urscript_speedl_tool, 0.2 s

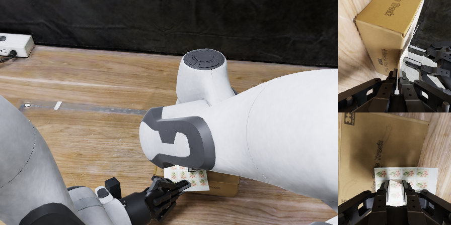R 63 712 430, 0 100 0, 6 0 -100, 21. L 38 727 370, 82 18 55, -2 -94 34, 2. Camera 804, 1 77 63, 100 -1 0

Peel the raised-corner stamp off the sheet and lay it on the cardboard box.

speedl(in_tool([0.001, 0.001, -0.007, 0.02, 0.01, -0.01]), a=5) # right
rq_move(255) # right
speedl(in_tool([0.000, 0.000, 0.000, 0.00, 0.00, 0.00]), a=5) # left
rq_move(255) # left
